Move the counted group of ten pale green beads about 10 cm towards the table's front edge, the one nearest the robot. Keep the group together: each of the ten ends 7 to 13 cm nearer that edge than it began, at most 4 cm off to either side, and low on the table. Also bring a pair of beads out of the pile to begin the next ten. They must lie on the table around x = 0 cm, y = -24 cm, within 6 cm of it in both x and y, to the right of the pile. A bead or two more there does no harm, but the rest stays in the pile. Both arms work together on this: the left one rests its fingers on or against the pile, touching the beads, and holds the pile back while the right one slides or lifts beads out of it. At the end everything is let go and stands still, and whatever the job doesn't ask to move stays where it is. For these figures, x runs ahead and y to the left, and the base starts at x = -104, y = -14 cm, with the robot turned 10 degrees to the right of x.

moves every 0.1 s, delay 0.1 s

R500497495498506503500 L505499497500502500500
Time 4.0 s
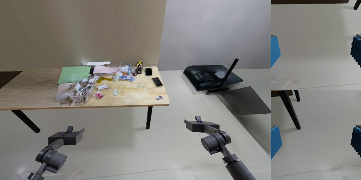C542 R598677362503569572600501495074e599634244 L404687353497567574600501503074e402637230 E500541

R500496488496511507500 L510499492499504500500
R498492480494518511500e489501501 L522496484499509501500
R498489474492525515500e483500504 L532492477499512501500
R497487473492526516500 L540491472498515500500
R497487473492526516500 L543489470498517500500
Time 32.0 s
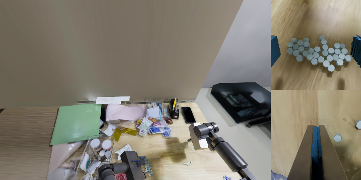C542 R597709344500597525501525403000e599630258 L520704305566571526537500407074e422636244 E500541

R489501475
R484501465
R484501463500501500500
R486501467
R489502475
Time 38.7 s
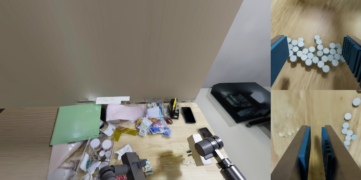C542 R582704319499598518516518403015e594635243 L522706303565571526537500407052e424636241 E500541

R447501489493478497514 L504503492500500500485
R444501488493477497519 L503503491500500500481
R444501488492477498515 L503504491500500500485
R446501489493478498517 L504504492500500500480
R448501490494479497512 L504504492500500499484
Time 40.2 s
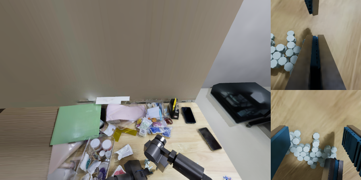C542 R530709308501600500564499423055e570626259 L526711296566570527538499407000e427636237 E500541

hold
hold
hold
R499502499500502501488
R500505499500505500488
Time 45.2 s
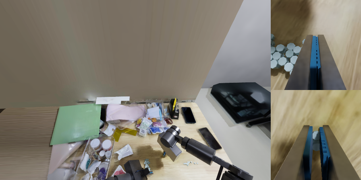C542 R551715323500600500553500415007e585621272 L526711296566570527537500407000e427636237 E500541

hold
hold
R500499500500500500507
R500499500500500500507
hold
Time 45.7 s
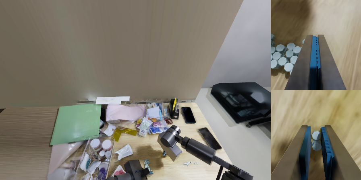C542 R551715323500600500553500415013e586621272 L526711296566570527537500407000e427636237 E500541

hold
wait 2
R501497498
R502495497
R504496495 L500494500
R505498493 L500488500
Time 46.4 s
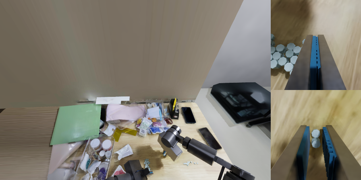C542 R551714323500600500553500416013e587621272 L526711296566570527538500407000e427636237 E500541

R505496494 L497484499500500500514
R503492496 L495481498500500500511
R502484500500500500510 L492481497500500500520
R502479502500500500510 L491482496500500500515
R503478504500500500519 L491483496500500500520
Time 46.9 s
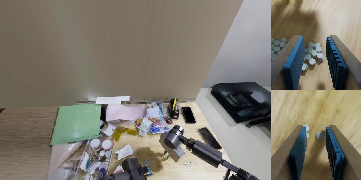C542 R553709320500600500554500416022e591622270 L523702296566570527538500407025e423637235 E500541

R503478505500500500516 L492483496500500500516
R503480505500500500519 L494487497500500500512
R503480505500500500515 L495491498500500500507
R502485504500500500510 L497496499e504499492
R501490503501500500506 Le507499492
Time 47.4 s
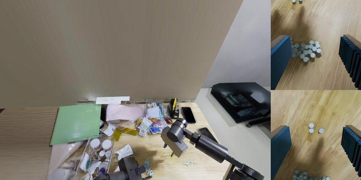C542 R554698323500600500554500416057e594621273 L519696294566570527537501407050e419638232 E500541

R501495501
R500498501
hold
hold
hold
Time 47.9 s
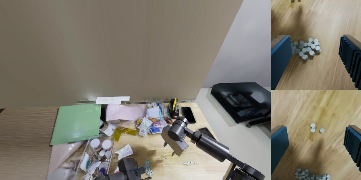C542 R555696323500600500554500416059e595620273 L519696294566570527537501407050e420638230 E500541

hold
hold
hold
hold
hold
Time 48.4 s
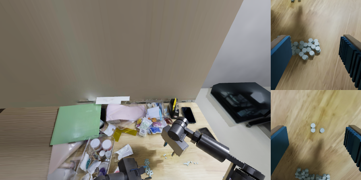C542 R555696323500600500554500416059e595620273 L519696294566570527537501407050e420638230 E500541

hold
hold
hold
hold
hold
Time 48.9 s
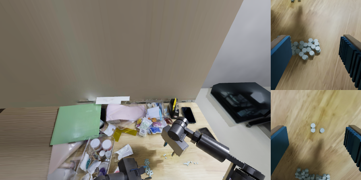C542 R555696323500600500554500416059e595620273 L519696294566570527537501407050e420638230 E500541

done
